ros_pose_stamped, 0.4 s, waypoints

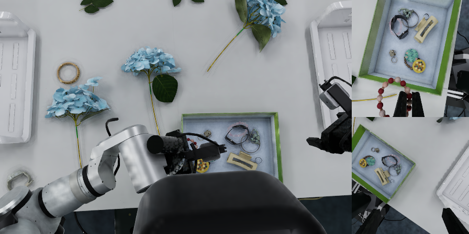R 261 -339 266, 22 24 -95, 57 -82 -7, 87. L 231 -18 152, 6 -40 -91, -99 -16 1, 7. Camera 166 13 1055, 18 -1 -98, -6 -100 0
right_pose: {position: {x: 0.2614, y: -0.3389, z: 0.2656}, orientation: {x: -0.942, y: -0.291, z: -0.143, w: 0.081}}
right_gripper: {position: 0.0870}
left_pose: {position: {x: 0.2306, y: -0.0184, z: 0.1517}, orientation: {x: 0.747, y: -0.632, z: 0.157, w: 0.137}}
left_gripper: {position: 0.0068}

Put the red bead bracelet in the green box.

right_pose: {position: {x: 0.2615, y: -0.3389, z: 0.2657}, orientation: {x: -0.942, y: -0.291, z: -0.143, w: 0.081}}
right_gripper: {position: 0.0876}
left_pose: {position: {x: 0.2633, y: -0.0645, z: 0.0821}, orientation: {x: 0.750, y: -0.626, z: 0.154, w: 0.145}}
left_gripper: {position: 0.0000}
